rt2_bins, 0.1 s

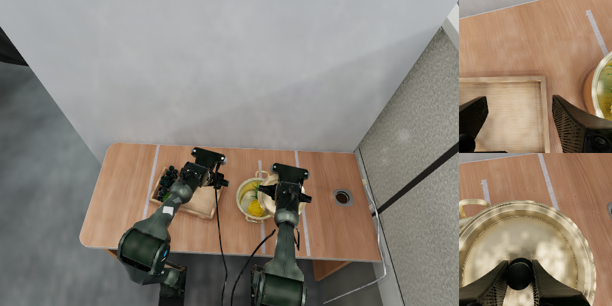R 268 -203 147, 42 -9 -90, -19 -98 0, 22. L 320 55 133, 43 -11 -90, -25 -97 0, 67. Camera -151 -34 1033, 54 2 -84, 5 -100 1

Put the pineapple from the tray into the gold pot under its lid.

0 132 142 126 128 128 142 255 128 127 128 128 128 128 85
